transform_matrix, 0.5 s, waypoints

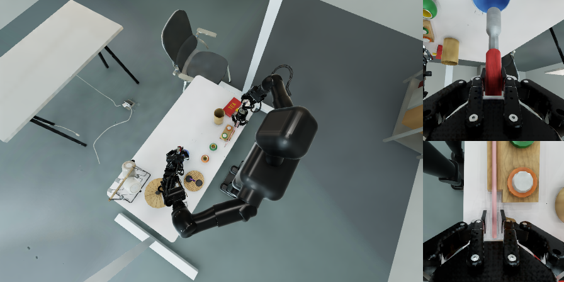R 252 -293 27, -2 34 -94, 100 4 0, 24. L 456 133 258, 38 -70 -61, 89 46 2, 26. Camera 147 261 1297, 16 -25 -95, -85 -53 0
right matrix: -0.036 0.999 -0.017 0.252 0.939 0.039 0.341 -0.293 0.341 -0.003 -0.940 0.027; gripper: 0.024
left matrix: -0.264 0.888 0.377 0.456 0.551 0.459 -0.697 0.133 -0.792 0.024 -0.611 0.258; gripper: 0.026

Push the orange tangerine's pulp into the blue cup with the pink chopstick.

right matrix: -0.037 0.999 -0.017 0.254 0.939 0.040 0.340 -0.290 0.341 -0.004 -0.940 0.055; gripper: 0.000
left matrix: -0.263 0.888 0.376 0.455 0.551 0.459 -0.697 0.133 -0.792 0.024 -0.610 0.237; gripper: 0.006
